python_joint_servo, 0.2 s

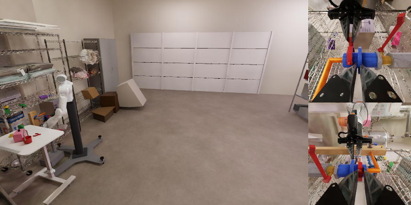R joints -58 -37 -25 -83 -27 19 -68, 308 -122 -41, 75 66 0, 1 0 100, 13. L joints 77 -78 -52 -46 107 -38 55, 364 -65 -67, 28 -96 0, 0 0 -100, 9. Camera -412 2536 1026, -32 -88 -35, -94 35 0
right.servo_j([-1.007, -0.645, -0.442, -1.456, -0.474, 0.329, -1.191])
right.gripper.move(0.013)
left.servo_j([1.351, -1.365, -0.905, -0.803, 1.859, -0.657, 0.954])
left.gripper.move(0.009)

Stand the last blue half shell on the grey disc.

right.servo_j([-1.026, -0.649, -0.388, -1.446, -0.498, 0.312, -1.162])
right.gripper.move(0.000)
left.gripper.move(0.000)
